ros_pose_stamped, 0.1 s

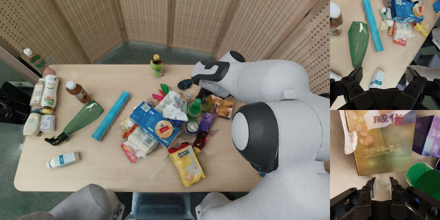R 520 -185 38, -13 30 -95, -94 26 21, 26. L 334 490 311, -10 -57 -81, -62 -60 50, 79. Camera 125 -17 907, 36 1 -93, 2 -100 0
right_pose: {position: {x: 0.5199, y: -0.1851, z: 0.0384}, orientation: {x: -0.586, y: 0.793, z: 0.159, w: 0.038}}
right_gripper: {position: 0.0261}
left_pose: {position: {x: 0.3341, y: 0.4897, z: 0.3113}, orientation: {x: 0.894, y: -0.328, z: 0.056, w: 0.300}}
left_gripper: {position: 0.0787}

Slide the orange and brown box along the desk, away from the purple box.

right_pose: {position: {x: 0.5141, y: -0.2094, z: 0.0383}, orientation: {x: -0.586, y: 0.793, z: 0.160, w: 0.038}}
right_gripper: {position: 0.0263}
left_pose: {position: {x: 0.3339, y: 0.4896, z: 0.3113}, orientation: {x: 0.894, y: -0.328, z: 0.056, w: 0.300}}
left_gripper: {position: 0.0793}
